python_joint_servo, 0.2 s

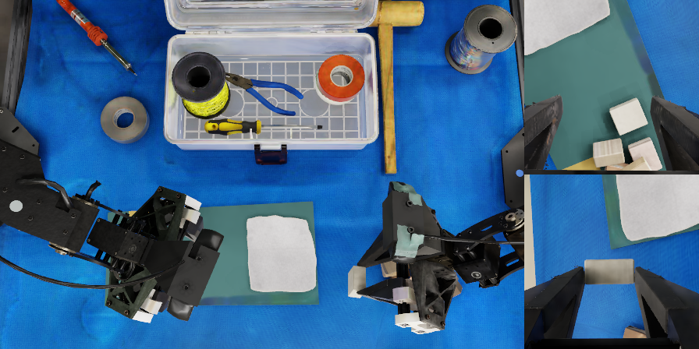R joints 29 -13 48 -28 15 66, -158 -125 124, -20 65 -73, 94 -9 -34, 33. L joints -22 -5 32 0 37 -1, -145 105 123, -17 -41 -90, -93 36 1, 55. Camera -159 6 785, 20 1 -98, 1 -100 -1
right.servo_j([0.512, -0.224, 0.830, -0.494, 0.265, 1.154])
right.gripper.move(0.033)
left.servo_j([-0.382, -0.091, 0.565, -0.003, 0.639, -0.019])
left.gripper.move(0.055)

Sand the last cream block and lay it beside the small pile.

right.servo_j([0.413, -0.208, 0.817, -0.270, 0.111, 0.962])
right.gripper.move(0.000)
left.servo_j([-0.362, -0.113, 0.611, -0.001, 0.550, 0.049])
left.gripper.move(0.056)
